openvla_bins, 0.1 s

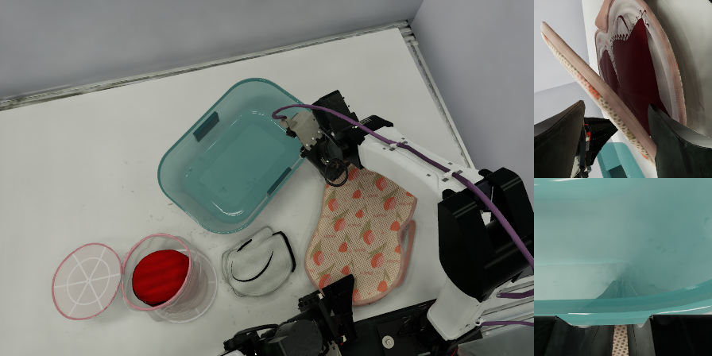R 136 -14 822, -22 12 97, 65 -72 24, 9. L 150 217 697, 83 -24 50, -35 47 81, 62. Camera 792, 0 -33 -94

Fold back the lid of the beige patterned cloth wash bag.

128 128 128 128 128 128 0 128 129 128 126 129 129 173
